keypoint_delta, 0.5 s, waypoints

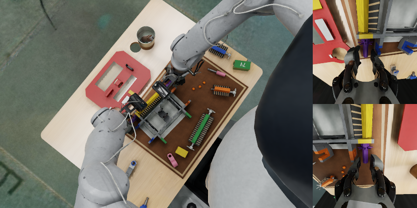R 63 1077 284, -17 97 -19, -71 2 70, 27. L -111 1074 107, 15 98 12, 72 -2 -70, 27. Camera 1109, 0 98 17, 100 0 0

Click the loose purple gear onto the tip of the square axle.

R499500500503499495496499500 L502500501505499498499499504
